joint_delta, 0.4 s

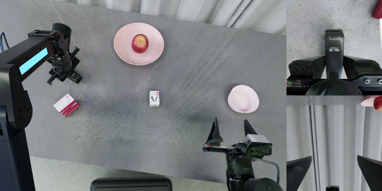R joints -5 3 -1 -3 -1 0, 245 -270 231, 99 -6 -14, 7 100 3, 85. L joints -1 141 104 -46 -10 -60, 480 277 37, 10 18 -98, -86 51 0, 33. Camera 150 7 715, 33 -6 -94, 0 -100 6

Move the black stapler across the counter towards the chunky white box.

L464447401574520645493
